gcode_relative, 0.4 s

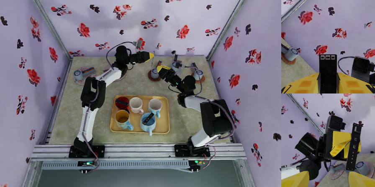R 396 -118 288, 66 73 21, 65 -40 -65, 47. L 491 -75 283, 11 -99 9, -62 1 79, 19. Camera -168 2 960, 51 -1 -86, -1 -100 1

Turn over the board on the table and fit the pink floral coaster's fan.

T1 G91 G1 X-4.0 Y11.2 Z-4.8 A4.0 B1.0 C2.6 S46.7
T2 G91 G1 X-18.7 Y5.7 Z3.8 A-1.8 B0.3 C-4.6 S0.0
